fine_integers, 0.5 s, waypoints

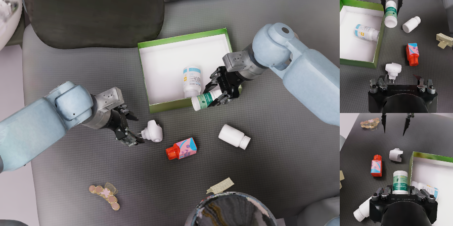R 522 -107 135, 0 47 -88, 99 15 8, 38. L 471 90 112, 2 -49 -87, -99 -11 4, 67. Camera -45 97 1477, 37 -7 -92, -17 -99 0
52164,-10715,13506,-17965,-21264,-5312,3803,47076,9033,11234,20426,-18117,4953,6685

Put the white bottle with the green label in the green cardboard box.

58253,-13511,13892,-18799,-20702,-5133,2774,42334,14988,11213,15828,-21777,3806,6714
